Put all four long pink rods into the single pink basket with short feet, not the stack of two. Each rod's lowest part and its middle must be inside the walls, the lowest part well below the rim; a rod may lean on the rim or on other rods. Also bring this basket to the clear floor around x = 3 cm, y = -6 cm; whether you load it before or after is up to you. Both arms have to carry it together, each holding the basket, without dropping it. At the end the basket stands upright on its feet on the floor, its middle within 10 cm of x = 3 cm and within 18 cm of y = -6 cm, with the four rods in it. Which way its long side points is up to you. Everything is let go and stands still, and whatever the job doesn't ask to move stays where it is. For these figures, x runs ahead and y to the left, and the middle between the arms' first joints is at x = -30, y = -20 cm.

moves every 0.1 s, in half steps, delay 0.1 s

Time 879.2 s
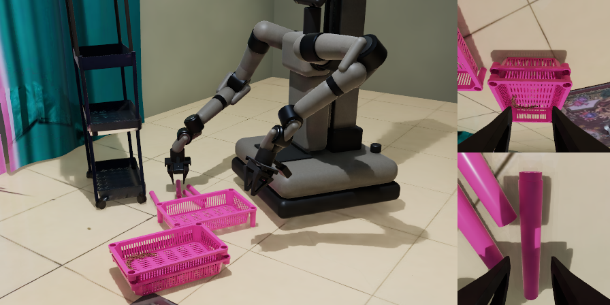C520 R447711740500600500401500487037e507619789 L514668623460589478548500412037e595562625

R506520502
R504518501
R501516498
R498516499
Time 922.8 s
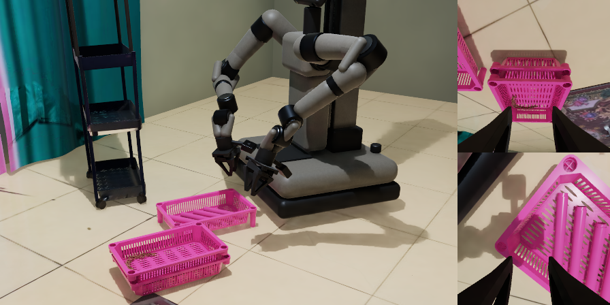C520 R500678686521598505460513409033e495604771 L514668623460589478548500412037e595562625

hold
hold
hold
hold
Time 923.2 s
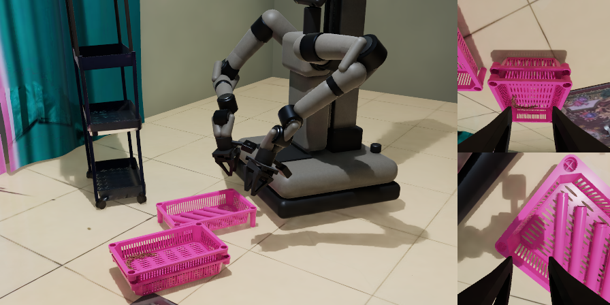C520 R500678686521598505460513409033e495604771 L514668623460589478548500412037e595562625

hold
hold
hold
hold
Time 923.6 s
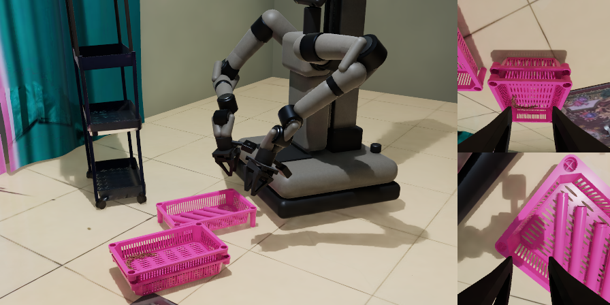C520 R500678686521598505460513409033e495604771 L514668623460589478548500412037e595562625

hold
hold
hold
hold
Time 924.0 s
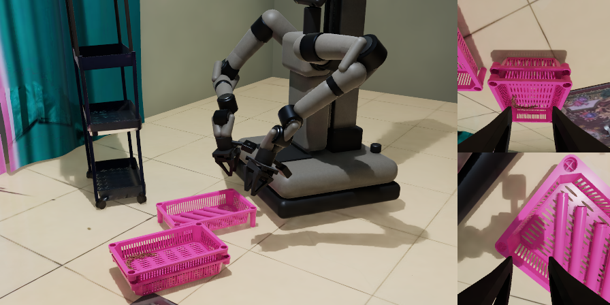C520 R500678686521598505460513409033e495604771 L514668623460589478548500412037e595562625

done
